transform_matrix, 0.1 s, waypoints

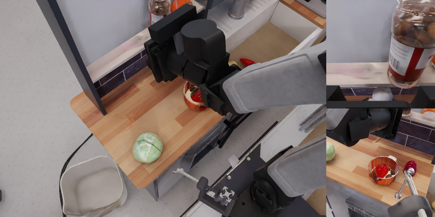R 378 -21 178, 93 0 -37, 0 -100 0, 38. Camera 79 217 679, 34 -30 -89, -65 -76 1
matrix: 0.365 0.001 0.931 0.378 0.005 -1.000 -0.001 -0.021 0.931 0.005 -0.365 0.178; gripper: 0.038

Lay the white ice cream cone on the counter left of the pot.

matrix: 0.411 -0.004 0.911 0.366 -0.003 -1.000 -0.003 -0.020 0.911 -0.002 -0.411 0.166; gripper: 0.000
